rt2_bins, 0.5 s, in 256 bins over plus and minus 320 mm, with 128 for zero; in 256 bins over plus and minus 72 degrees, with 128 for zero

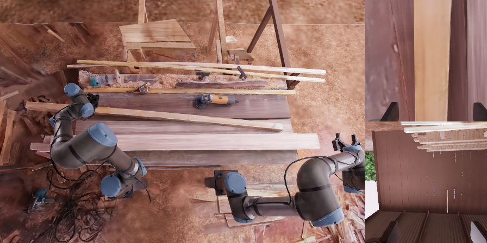R 253 -991 287, 99 -13 -1, 13 99 1, 87. L 514 553 76, 0 0 -100, -100 9 0, 87. Camera 9 -29 1357, 30 -3 -95, -2 -100 2

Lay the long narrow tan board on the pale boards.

0 193 169 108 129 149 138 0 128 128 128 128 128 128 0
